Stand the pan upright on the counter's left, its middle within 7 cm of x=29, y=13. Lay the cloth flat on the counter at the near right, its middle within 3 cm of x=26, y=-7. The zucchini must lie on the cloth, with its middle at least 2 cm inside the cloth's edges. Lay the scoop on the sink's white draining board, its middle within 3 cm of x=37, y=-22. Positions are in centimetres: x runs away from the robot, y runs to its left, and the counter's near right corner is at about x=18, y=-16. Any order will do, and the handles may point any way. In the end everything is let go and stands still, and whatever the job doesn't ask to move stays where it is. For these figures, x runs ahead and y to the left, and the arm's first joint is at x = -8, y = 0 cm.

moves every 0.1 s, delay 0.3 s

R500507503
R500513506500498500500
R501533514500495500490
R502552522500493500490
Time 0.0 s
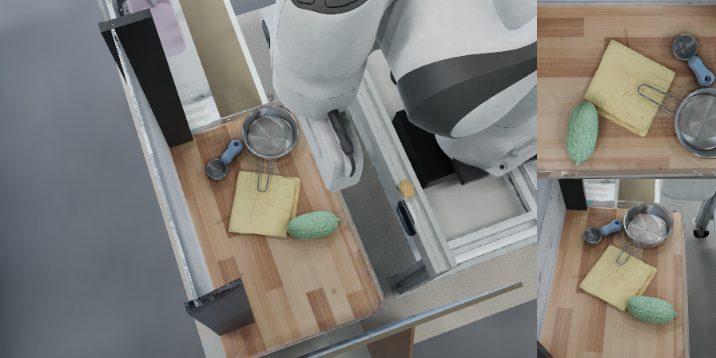C573 R513668318500600499466501594077e621584359

R503572530501491500492
R504583535501489500493
R504588537502488500488
R504588537502488499500
R504583535502488499488
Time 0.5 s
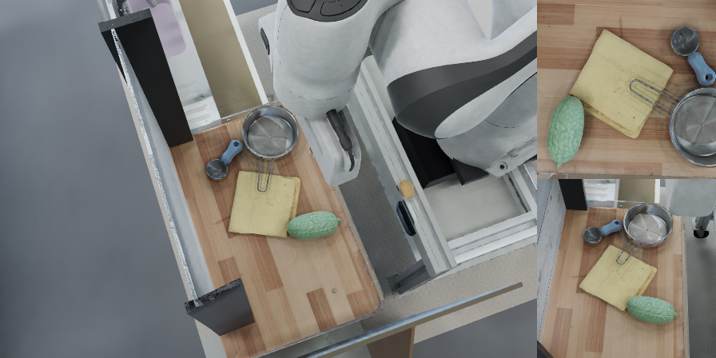C573 R513684324499600498459501591051e615582358

R503579533501489499500
R502563526501491498493
R501549520501493498500
R500530513502495499500
R499517507501496500500
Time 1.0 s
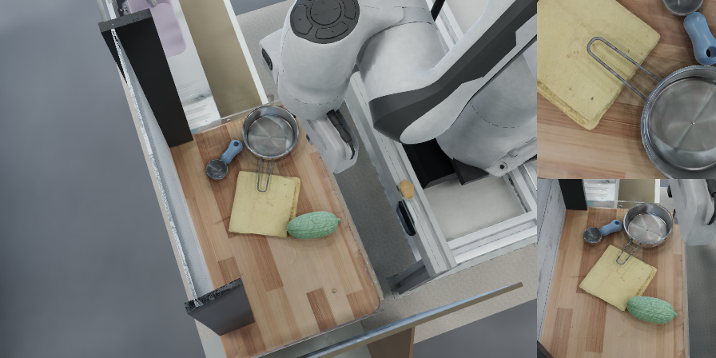C573 R515711336499600498448501586039e596578353

R497508504
R497503503
R497502503
R498503503
R499503503
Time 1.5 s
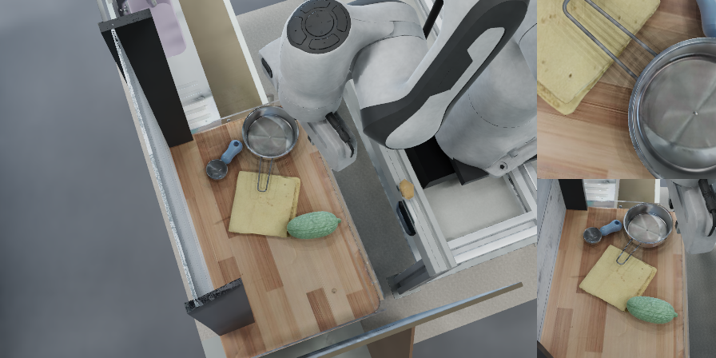C573 R515718339501600499445501584036e584578350

R499503502
R500502502
hold
hold
hold
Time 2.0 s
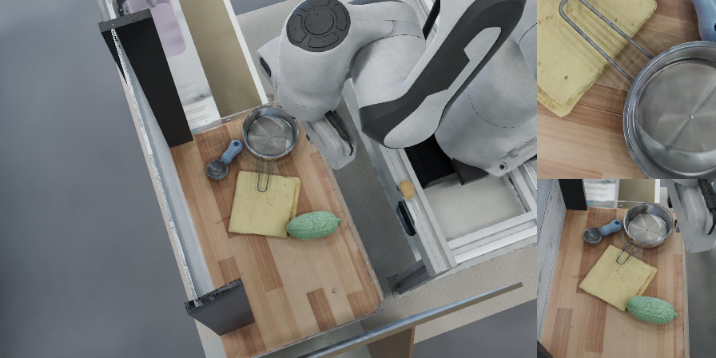C573 R515719339500600499444501583036e583578350

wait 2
R496505498
R493511495500501500500
R485525490
R479538485500502499500
R480546484
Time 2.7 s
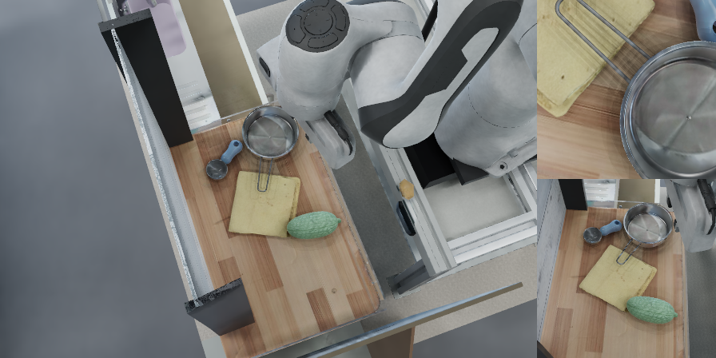C573 R514720339499600500444500583036e579578348

R483551485
R489548489
R494543493
R496533497
R497525498
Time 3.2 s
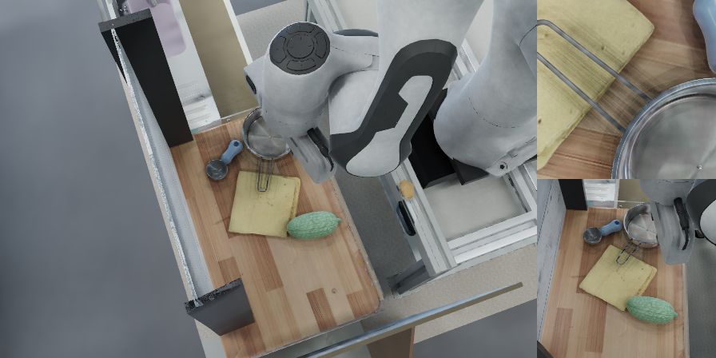C573 R508732336499600499445500584036e562583342

R497515497
R498508496
R498503495499502500494
R499501495499502500494
R499500495500501500487
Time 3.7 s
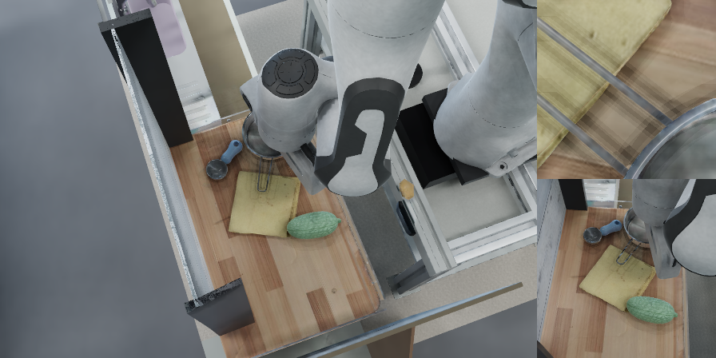C573 R508741336501600500445500583036e548589339

R500500496500501500487
R500501496500501500488
R500501496500500500495
R501494497500500500494
R502487498500500500495
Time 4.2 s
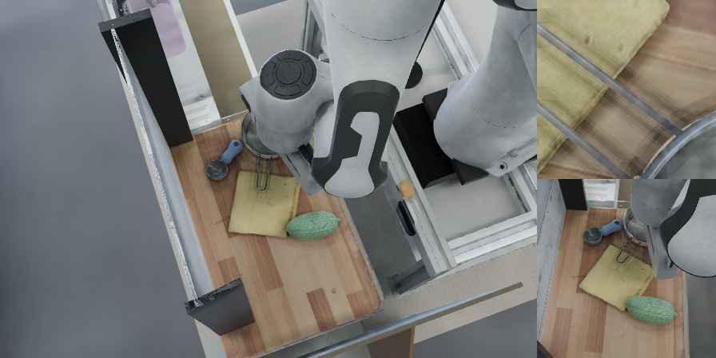C573 R507742336500600500446500584010e548590338

R504470497500500500495
R505454496500500499495
R508451494499500499504
R512453491
R515466493
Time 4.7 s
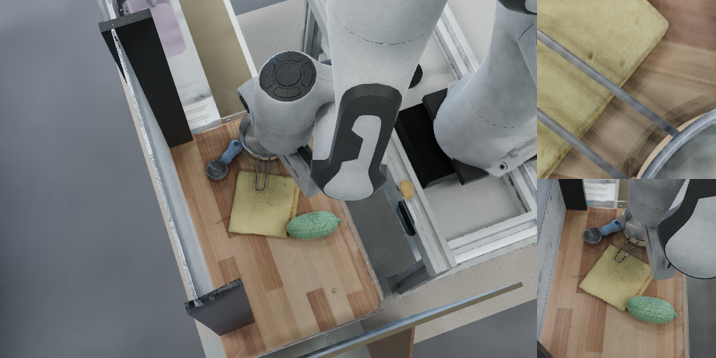C573 R506738335500600501445499584005e552588338

R516479497498502498500
R515488500499502498500
R513493501500502498500
R511494500
R510494500
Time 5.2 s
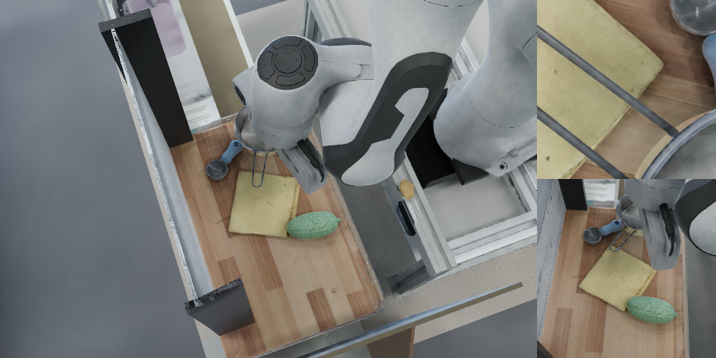C573 R506728333498600500445499583005e564582340

R508494500
R506494500
R503496500
R501498500
hold
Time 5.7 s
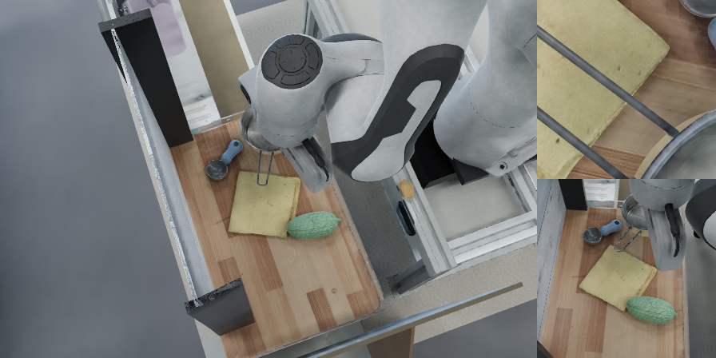C573 R508727333500600500446500584005e566581342

hold
R499502500
R499502500
R499502500
R499502500
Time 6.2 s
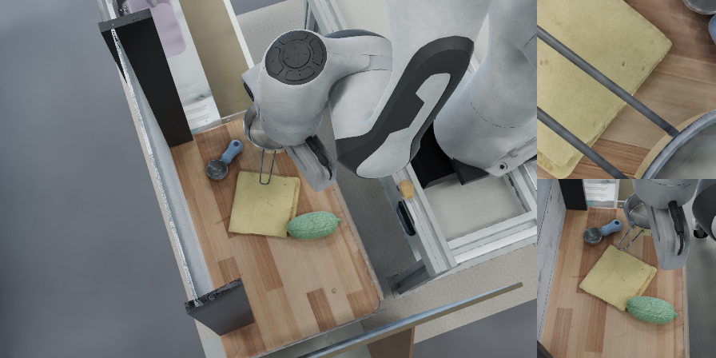C573 R509726333500600500446500584005e568580342

R499502500
R499502500
R499502500
R500502494500495500500
R501502488500490500500
R502501470500476500500
R504500455500463500500
R505500440500451500500
R505500431500444500500
R505500427500440500500
R504501426500438500500
R503504431501442499500
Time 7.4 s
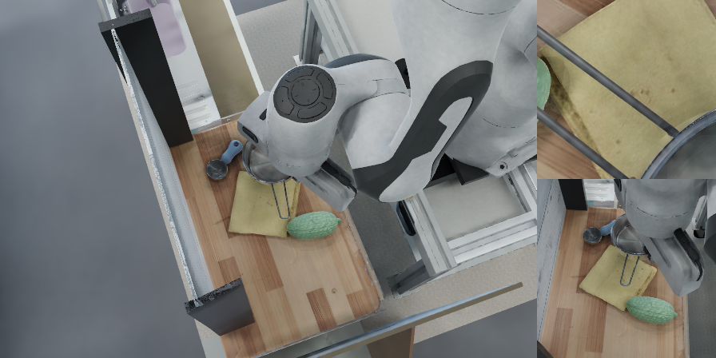C573 R512726316500600500415500552005e569581338

R501507436501446499500
R498520453501459499500
R496532468500471499500
R495537484500483499500
R493538491499490500500
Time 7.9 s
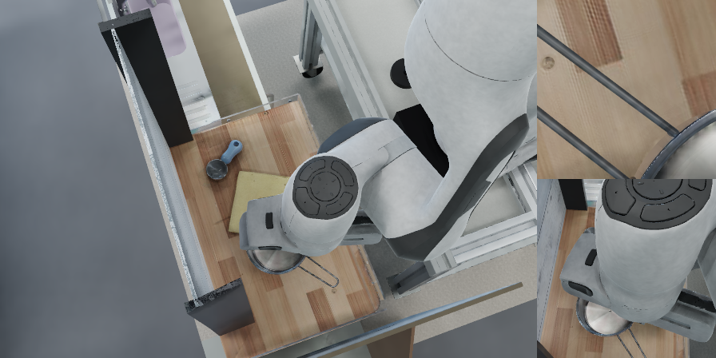C573 R516726290499600500401499484005e566583330

R492532494499494501500
R491525495498496501500
R491518496498497502500
R491514496498498502500
R491509497498498502500
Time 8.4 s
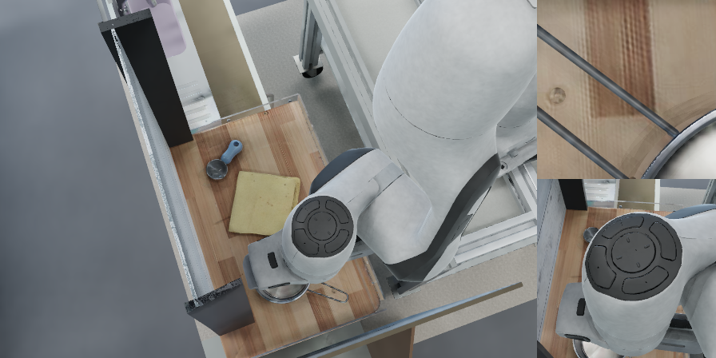C573 R517738287502600502404502471005e558588322

R493507497
R494507498498498501527
R495507498499498501527
R494506498498498501518
R494504497498498502500
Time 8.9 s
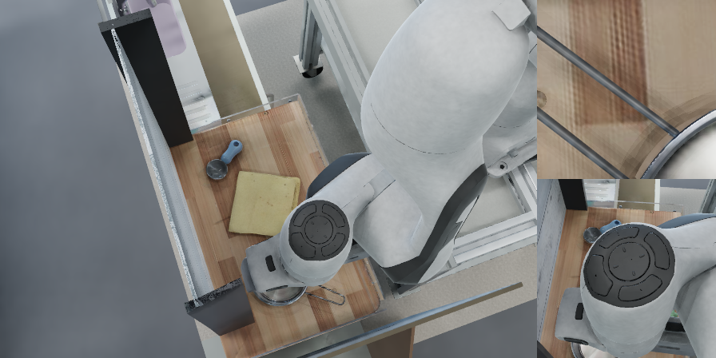C573 R516739287501600502404502471013e555591320

R494503498
R496502500
R497500500
hold
hold
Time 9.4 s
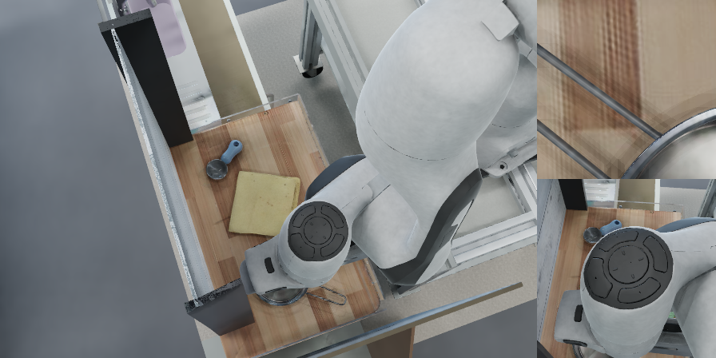C573 R515741286500600501405500470030e554592319

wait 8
R501493501
R501487501
R502472501500501499500
R503458503500503499500
R508457507501512499506
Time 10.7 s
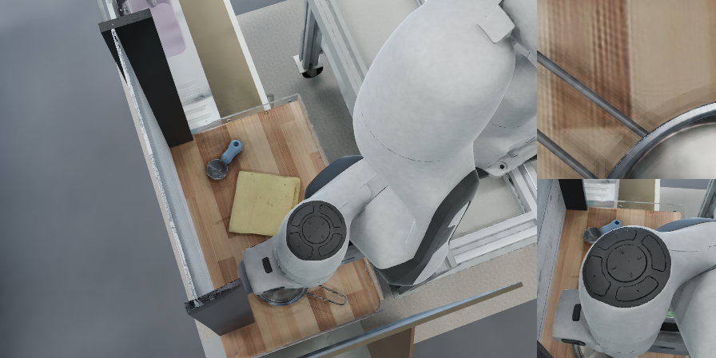C573 R514741286499600500405499470030e555591320

R513460512501520499506
R520469518501534498511
R524477522501545498509
R526482525502552498513
R527484525502556498508
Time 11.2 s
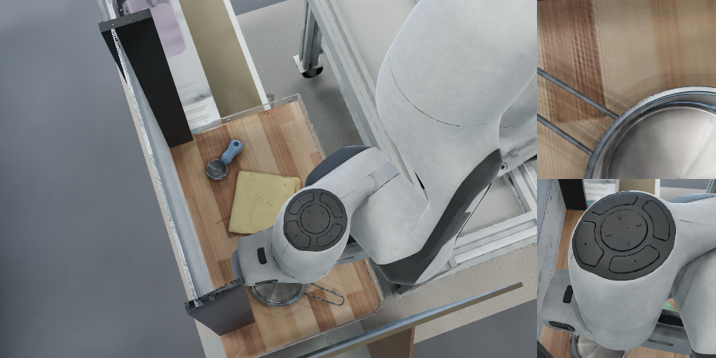C573 R513729287499600498401498487039e562585326

R527483524501558498512
R527482523501558498508
R526482523501559498513
R526482523501559498508
R525483522501555498511
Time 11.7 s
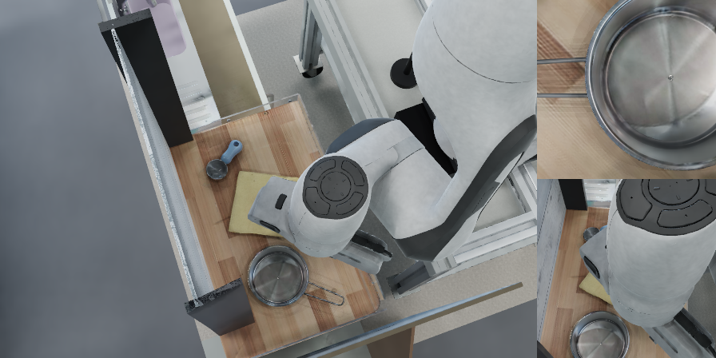C573 R519725295499600499416500554059e571581333

R523484522501550499506
R519486518501539499506
R516489514501529499500
R512492509501518499500
R510495506501510499500
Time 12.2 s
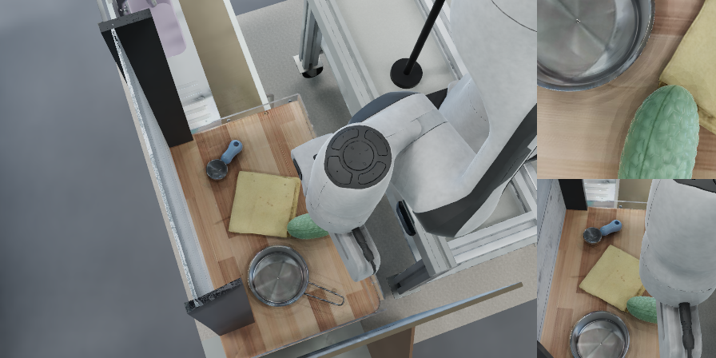C573 R525720302499600499467501594073e579578340

R508496504501506499500
R508497503502504498500
R507498502502503498500
R507498502502502498500
R505498502
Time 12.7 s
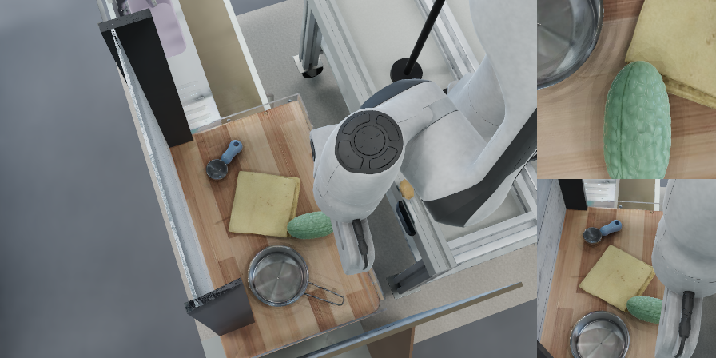C573 R526719304499600498479501598074e584578343

R504498501
R502499501
hold
hold
hold
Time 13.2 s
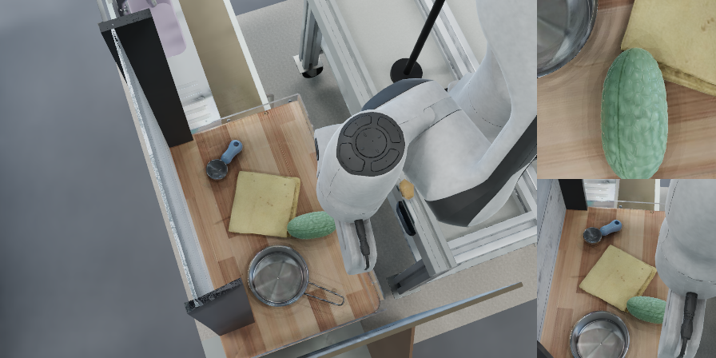C573 R528718304501600500482500598074e585577344

hold
R495506500
R491512499
R481527498
R470541496
R468552495
R470558495
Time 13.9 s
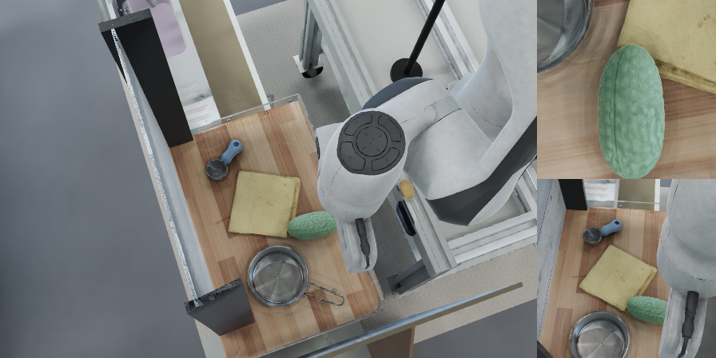C573 R528719305501600500482500598074e582578342

R477556496
R483551497
R487542498
R489534498
R489524498
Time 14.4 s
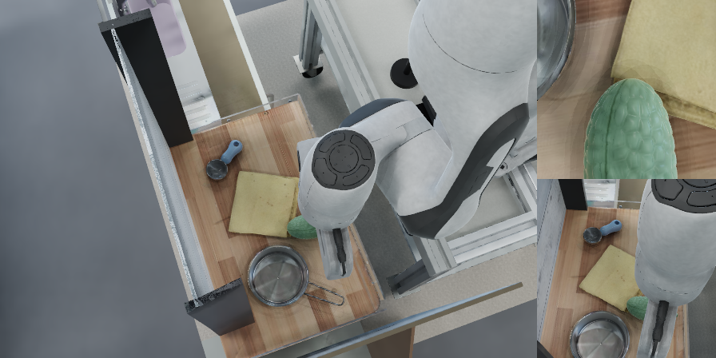C573 R522733304501600500483500599074e565583331

R489517498
R490512499499498502494
R490510499499498502494
R491509499499498502487
R492509499499498502487
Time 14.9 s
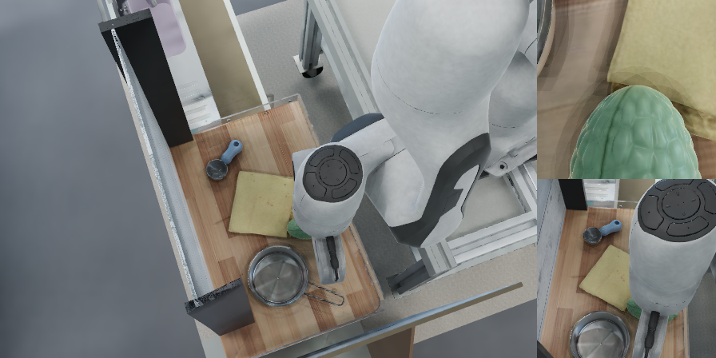C573 R521740303502600501483500599070e556588326

R493509500499498502487
R495507501500499501487
R498499501500500500487
R499492501500500500487
R499479503500500500494
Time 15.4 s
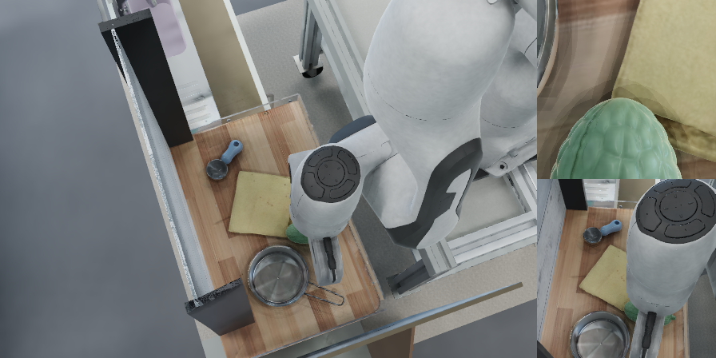C573 R519741303500600500481500598041e554589325

R499466504500500500494
R498462505501501499494
R499462506501501499504
R503470506
R507479506
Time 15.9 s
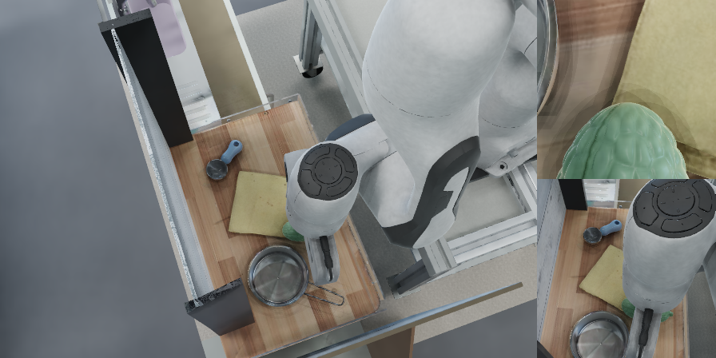C573 R517738303500600499481501598041e556588326

R510486506
R511490506
R508491505
R504492502
R501494500
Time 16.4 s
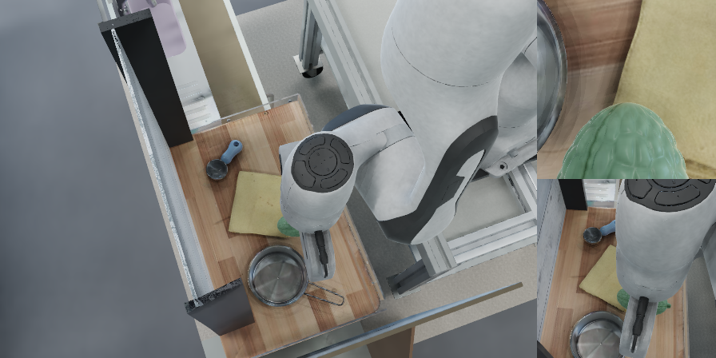C573 R517732304500600500482500598041e562584331

R500497499
hold
R500502499
R500502499
R500502499
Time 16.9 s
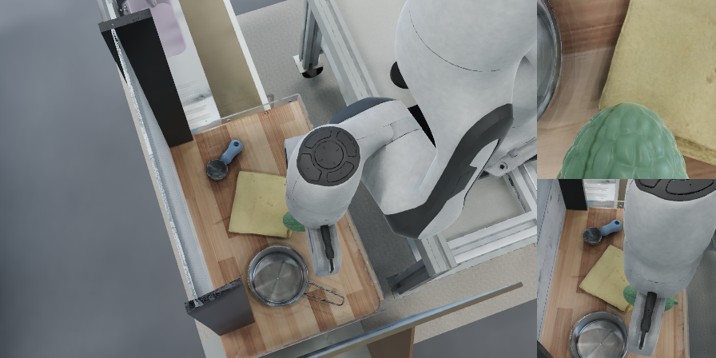C573 R518730305500600500482500598041e565583333

R499502499
R499502499
R499502499
R499502499
R499502499
R493502502500498500500
R486501505500495500500
R468499513500488500500
R451497520500483500500
R444504524500482500500
